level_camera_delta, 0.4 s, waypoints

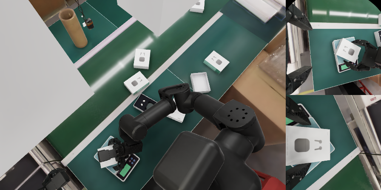R -171 1026 33, -48 87 -14, -28 0 96, 108. L -316 915 -78, 28 93 25, 65 0 -76, 108. Camera 1075, 0 94 34, 100 0 0

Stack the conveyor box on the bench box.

R497505498500500500491 L500500500500500500501
